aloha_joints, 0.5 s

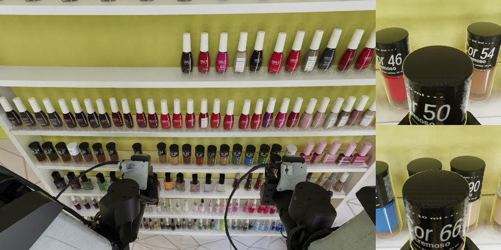R joints 5 107 23 73 5 1, 421 -226 42, 99 0 -17, 0 -100 0, 28. L joints -26 110 30 67 -24 -3, 421 120 39, 98 -2 -19, -3 -100 -3, 28. Camera 50 -14 505, 77 3 -63, 3 -100 -1
[-0.457, 1.912, 0.528, 1.168, -0.420, -0.060, 0.28, 0.086, 1.864, 0.405, 1.282, 0.088, 0.012, 0.28]

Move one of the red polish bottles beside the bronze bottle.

[-0.469, 1.909, 0.530, 1.178, -0.456, -0.085, 0.17, 0.086, 1.864, 0.405, 1.282, 0.088, 0.012, 0.18]
